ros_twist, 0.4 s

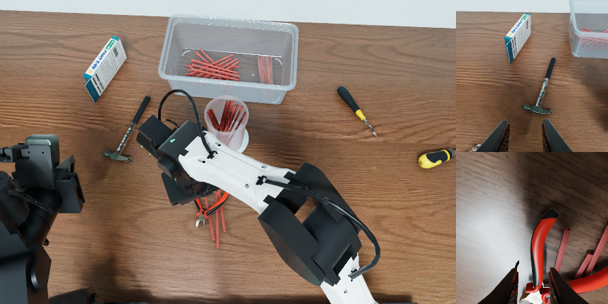R 262 80 46, 2 3 -100, 39 -92 -2, 23. L 247 286 233, 87 2 -48, 2 -100 0, 23. Camera 1 -2 858, 40 1 -91, 4 -100 0

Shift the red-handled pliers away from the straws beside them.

right_twist: {linear: {x: -0.003, y: -0.005, z: -0.017}, angular: {x: 0.01, y: -0.01, z: 0.00}}
right_gripper: {position: 0.024}
left_twist: {linear: {x: 0.000, y: 0.000, z: 0.000}, angular: {x: 0.00, y: 0.00, z: 0.00}}
left_gripper: {position: 0.024}
